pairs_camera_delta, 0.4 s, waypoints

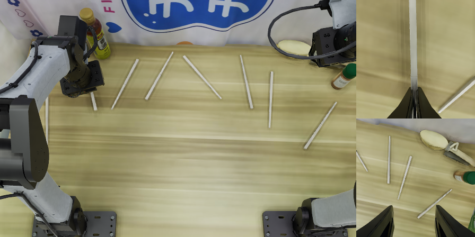R 299 -135 680, -7 1 100, 98 -18 7, 46. L -237 -82 889, 0 21 98, 96 -27 6, 5. Camera 854, 0 -33 -94

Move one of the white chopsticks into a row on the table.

R: position x=-103 y=-47 z=+93 rotation rx=-5.8 ry=-1.8 rz=-12.9 grip=-18 | L: position x=+110 y=+94 z=-52 rotation rx=+0.2 ry=+4.6 rz=+4.7 grip=-5
